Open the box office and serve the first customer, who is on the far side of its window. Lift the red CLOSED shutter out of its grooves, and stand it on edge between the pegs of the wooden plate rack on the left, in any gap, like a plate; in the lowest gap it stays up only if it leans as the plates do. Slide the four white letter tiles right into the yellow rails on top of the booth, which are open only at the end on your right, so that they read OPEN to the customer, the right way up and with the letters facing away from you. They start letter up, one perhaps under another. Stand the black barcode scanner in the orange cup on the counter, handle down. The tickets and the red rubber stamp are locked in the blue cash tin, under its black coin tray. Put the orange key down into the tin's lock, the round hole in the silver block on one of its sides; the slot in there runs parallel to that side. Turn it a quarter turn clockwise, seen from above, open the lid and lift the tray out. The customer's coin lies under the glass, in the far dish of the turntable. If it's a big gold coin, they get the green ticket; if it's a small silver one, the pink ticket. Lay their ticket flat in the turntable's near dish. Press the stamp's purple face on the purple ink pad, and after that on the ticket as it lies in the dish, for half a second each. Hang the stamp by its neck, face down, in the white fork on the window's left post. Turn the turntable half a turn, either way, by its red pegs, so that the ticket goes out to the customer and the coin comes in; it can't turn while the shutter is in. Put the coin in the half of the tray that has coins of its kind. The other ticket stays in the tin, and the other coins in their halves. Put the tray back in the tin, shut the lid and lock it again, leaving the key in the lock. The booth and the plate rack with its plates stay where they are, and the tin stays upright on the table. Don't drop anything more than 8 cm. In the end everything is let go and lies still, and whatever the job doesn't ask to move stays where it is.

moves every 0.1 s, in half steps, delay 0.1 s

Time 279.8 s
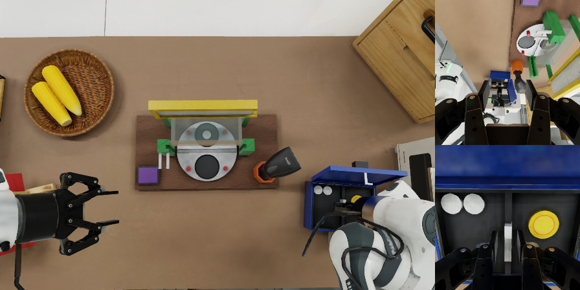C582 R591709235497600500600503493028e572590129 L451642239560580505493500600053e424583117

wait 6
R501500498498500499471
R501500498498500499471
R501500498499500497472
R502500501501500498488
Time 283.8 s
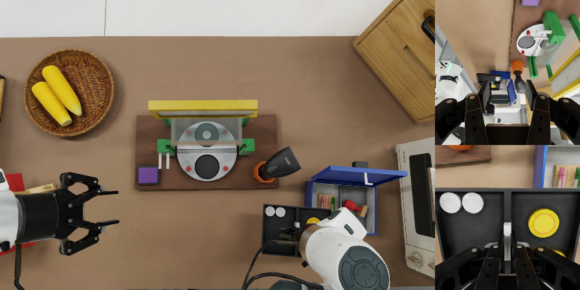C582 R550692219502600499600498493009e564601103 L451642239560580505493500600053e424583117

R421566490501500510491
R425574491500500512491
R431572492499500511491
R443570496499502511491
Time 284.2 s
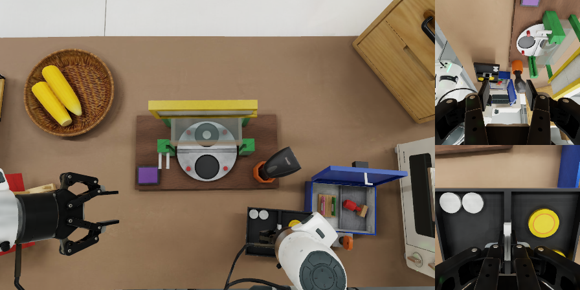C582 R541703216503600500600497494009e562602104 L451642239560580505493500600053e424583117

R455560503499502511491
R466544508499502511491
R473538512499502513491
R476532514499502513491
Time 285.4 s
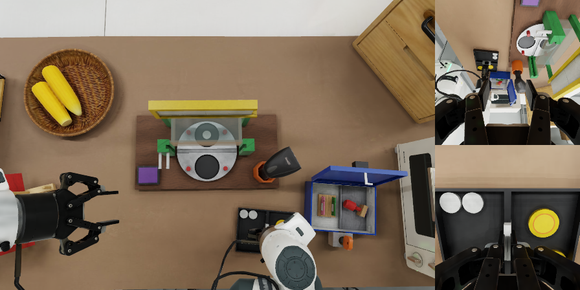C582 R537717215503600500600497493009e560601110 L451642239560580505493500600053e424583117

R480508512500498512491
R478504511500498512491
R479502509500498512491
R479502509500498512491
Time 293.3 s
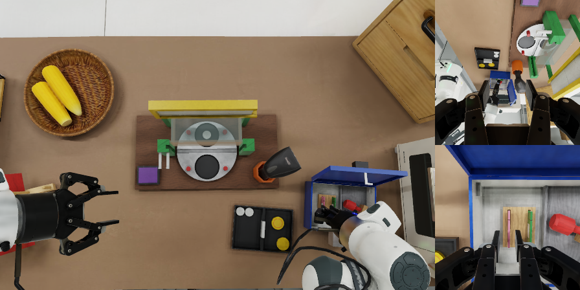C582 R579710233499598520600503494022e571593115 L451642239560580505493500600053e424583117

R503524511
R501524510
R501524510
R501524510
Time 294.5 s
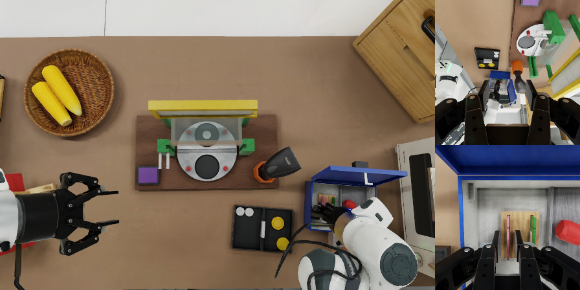C582 R580716235499598520600502494022e572591123 L451642239560580505493500600053e424583117

R499496502
hold
hold
hold
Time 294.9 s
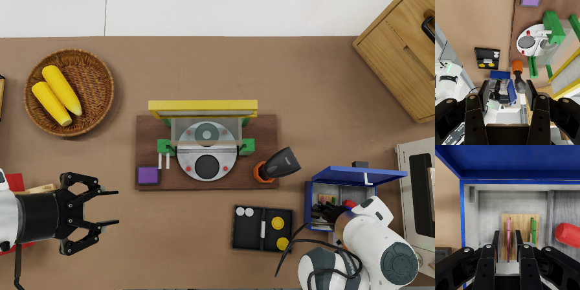C582 R580715235499598520600502494022e572591123 L451642239560580505493500600053e424583117

hold
R501500498500502500477
R501500498500502500477
R501500498500502500478
R501500498500502500493
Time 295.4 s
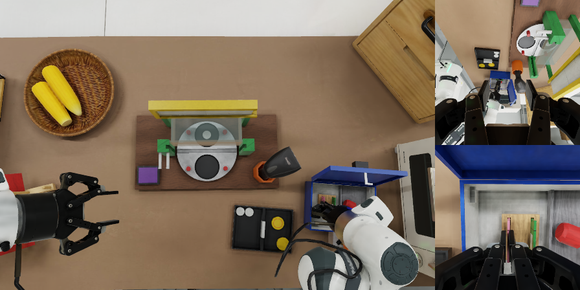C582 R580715236499598521600502494004e572591123 L451642239560580505493500600053e424583117

hold
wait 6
R499482497
R499464497
R501432498
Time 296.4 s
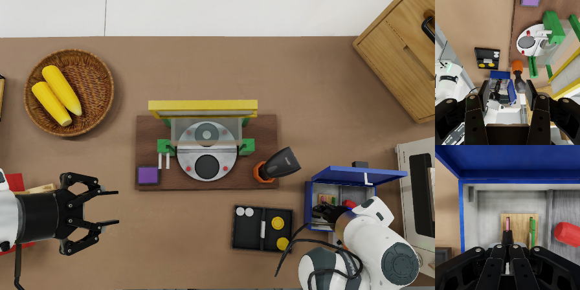C582 R580714235499598520600502493002e571592121 L451642239560580505493500600053e424583117

R502406501
R494380503504496497498
R490366506505492491498
R472360510508484482498
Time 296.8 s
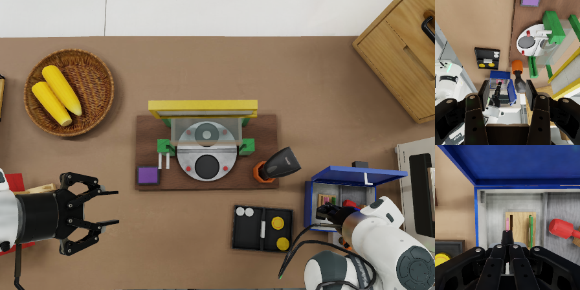C582 R578703236498598520600504494002e568595113 L451642239560580505493500600053e424583117

R456360514511478476498
R436366520512474470498
R425374525514472467498
R423400528513474468498
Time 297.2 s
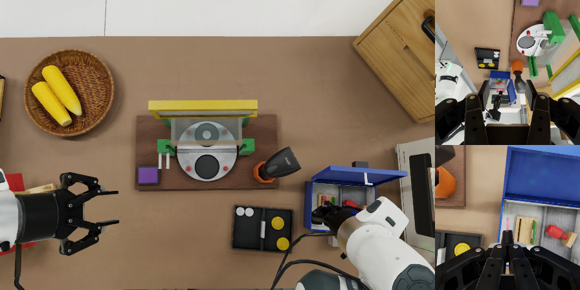C582 R568681238506596527599491508002e564601103 L451642239560580505493500600053e424583117

R426426530512476470498e495506497
R430444532510478474498e495498509
R453464527508486482498
R450470529507486483498
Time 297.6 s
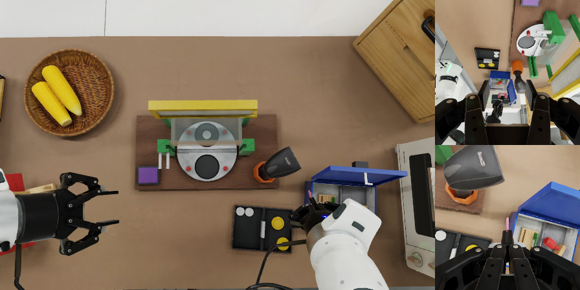C582 R556672241514593533596479518002e562604100 L451642239560580505493500600053e424583117

R444474535507486483498
R431474542509484480498
R450478541509488484498
R447480546509488484498
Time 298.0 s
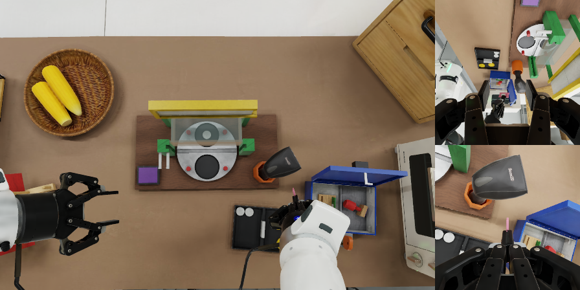C582 R546670242519591538592470526002e560605100 L451642239560580505493500600053e424583117

R442480550509486484498
R450480550510488487498
R439482553510486487498
R430482555512484486498e487488548
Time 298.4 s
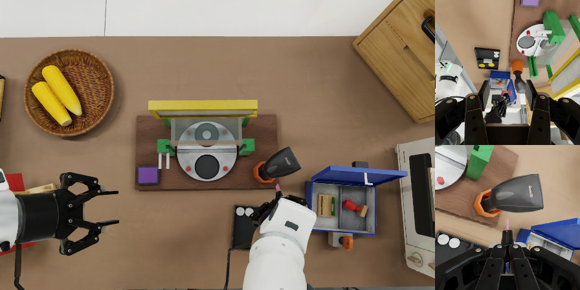C582 R536670245524588542586461532002e556607103 L451642239560580505493500600053e424583117

R444482551510486490498
R435486551511484488498
R429488554511482488498
R415492558512478486498
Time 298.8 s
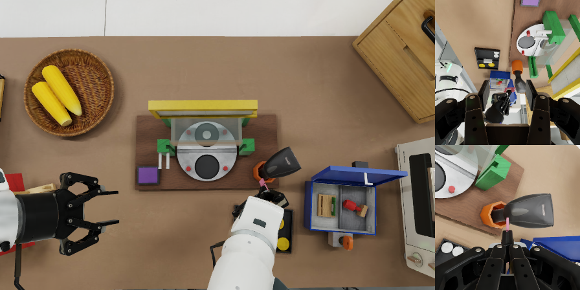C582 R528671248528584546581454536002e553608106 L451642239560580505493500600053e424583117

R435488551510484490498
R435492551513484489498
R431496553514482487498
R421502557516478484498
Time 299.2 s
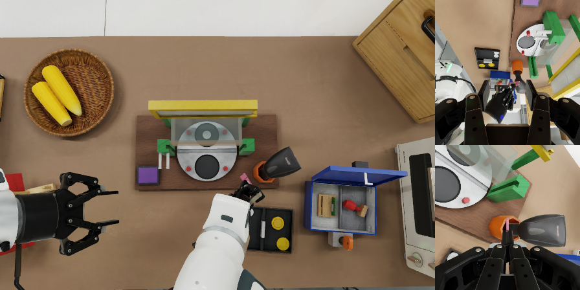C582 R517674251529581551574447542002e549611110 L451642239560580505493500600053e424583117

R438496550514482487498
R442504550517482486498
R444512551518480485498
R434522553520476481498
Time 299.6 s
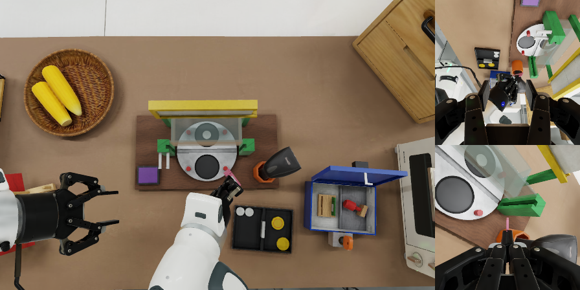C582 R507681254530577556565440547002e543615113 L451642239560580505493500600053e424583117

R449510547518480485498
R450514548518480485498
R449520547518478485498
R442530548518476485498
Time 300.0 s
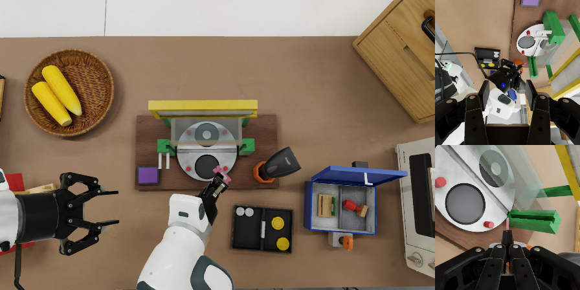C582 R501689256532573561557434549002e539621114 L451642239560580505493500600053e424583117

R451516544516480488498
R454514541516482488498
R457508540514482492498
R455506537513482493498
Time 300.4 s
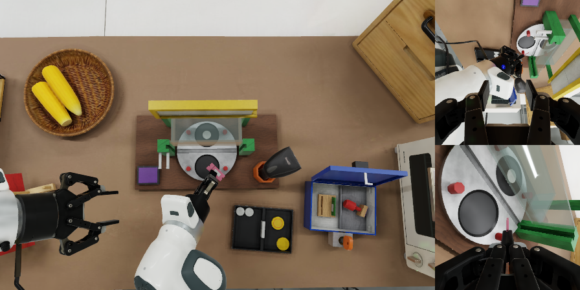C582 R497700259533567566548428550002e534628116 L451642239560580505493500600053e424583117

R457500536512484495498
R462484531511486497498
R466480529509488500498
R468478525508490502498
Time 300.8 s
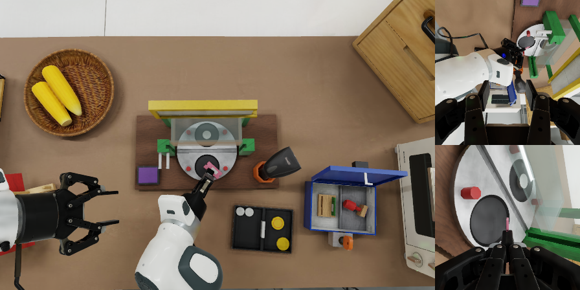C582 R495705260533565568543425550002e532633116 L451642239560580505493500600053e424583117

R469478524507492504498
R469480524507492504498
R469480524508492507498
R468480525508492507498
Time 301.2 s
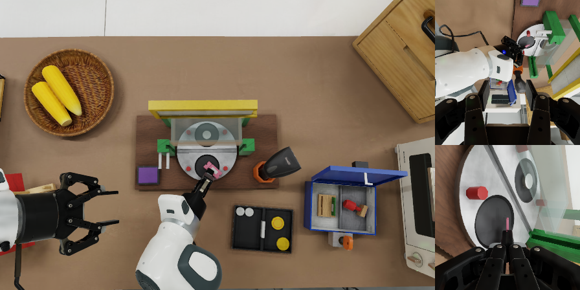C582 R495708260534565568542425551002e531634117 L451642239560580505493500600053e424583117

R469480524508492507498
R469476524508494507498
R468474521507494508498
R469474519507494508498
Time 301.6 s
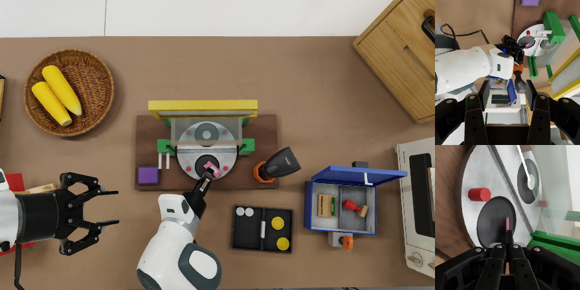C582 R495709261534564569541424551002e531635117 L451642239560580505493500600053e424583117

R469474519507494508498
R469474519507494508498
R469474519507494508498
R474476518506494506498
R482478513504496505498
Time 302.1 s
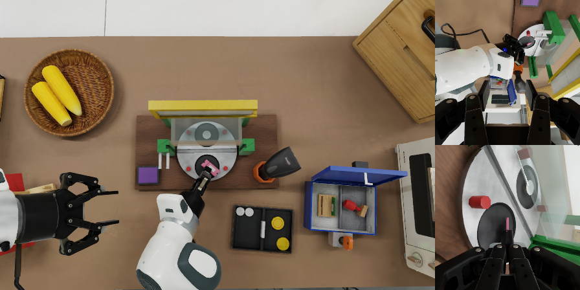C582 R493708262531564570542424550002e530635118 L451642239560580505493500600053e424583117

R492484507
R497488501
R502492497
R503494495
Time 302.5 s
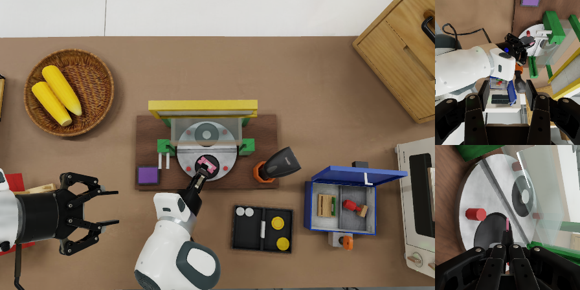C582 R491706264529563572542424549002e530635119 L451642239560580504493500600053e424583117

R503494495
R505496496
R505498496
R506500497
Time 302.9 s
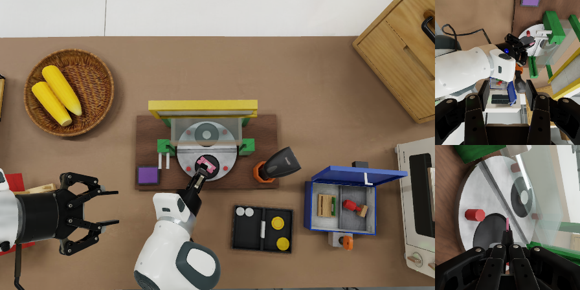C582 R491706264529563572543424549002e530634119 L451642239560580504493500600053e424583117

R506502497
R506502497
R505502496
R502500497
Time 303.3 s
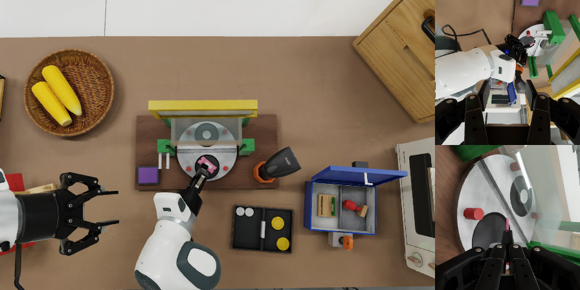C582 R491706264529563572543424549002e531634119 L451642239560580504493500600053e424583117

R500500496
hold
hold
hold
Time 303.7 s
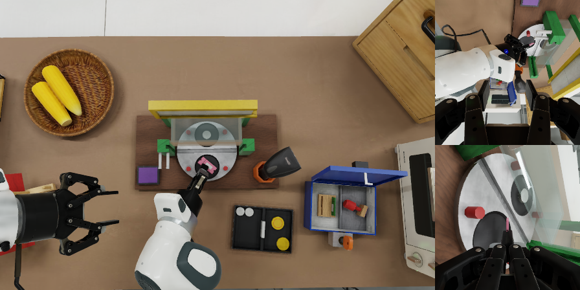C582 R491706263529563572543424549002e531634119 L451642239560580504493500600053e424583117

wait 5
R500506500
R502512501
R502518501
R500524500
R497522501
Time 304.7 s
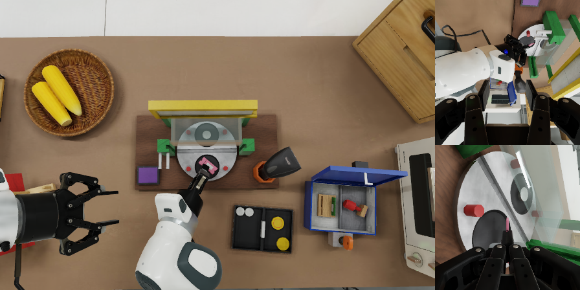C582 R492706263530563572543424549002e531634118 L451642239560580504493500600053e424583117

R496518503
R495514504
R495512504
R494512506
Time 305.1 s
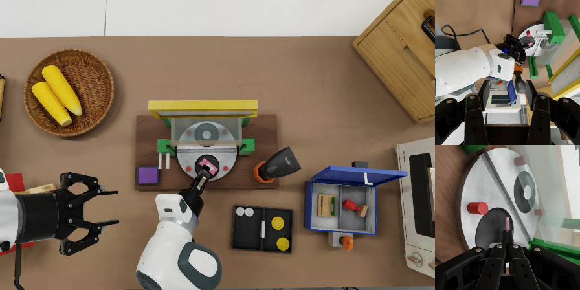C582 R492708262530564571542424550002e531634118 L451642239560580504493500600053e424583117

R496508507
R495506509
R496504507
R497502505
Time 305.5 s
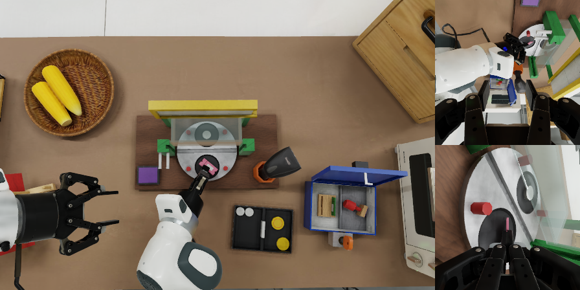C582 R492709263530563572541424550002e530635118 L451642239560580504493500600053e424583117

R496500503
R495500502
R496498500
R496498500
